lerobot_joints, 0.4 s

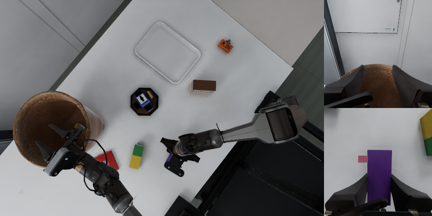R joints 60 119 -84 14 49 -53, 212 98 50, -6 25 -97, 98 18 -2, 42. L joints -5 108 -74 -12 -30 6, 579 287 313, 100 6 1, 6 -100 -1, 59. Camera 335 44 938, 5 -6 -100, -77 -64 0
{"right_j1.pos": 60.1, "right_j2.pos": 119.4, "right_j3.pos": -84.1, "right_j4.pos": 14.5, "right_j5.pos": 48.5, "right_j6.pos": -52.8, "right_grip.pos": 42, "left_j1.pos": -5.0, "left_j2.pos": 107.8, "left_j3.pos": -74.3, "left_j4.pos": -12.0, "left_j5.pos": -30.4, "left_j6.pos": 5.5, "left_grip.pos": 60}

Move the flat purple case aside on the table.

{"right_j1.pos": 62.9, "right_j2.pos": 121.2, "right_j3.pos": -87.6, "right_j4.pos": 15.7, "right_j5.pos": 50.0, "right_j6.pos": -56.0, "right_grip.pos": 0, "left_j1.pos": -5.0, "left_j2.pos": 107.8, "left_j3.pos": -74.3, "left_j4.pos": -12.0, "left_j5.pos": -30.4, "left_j6.pos": 5.5, "left_grip.pos": 60}
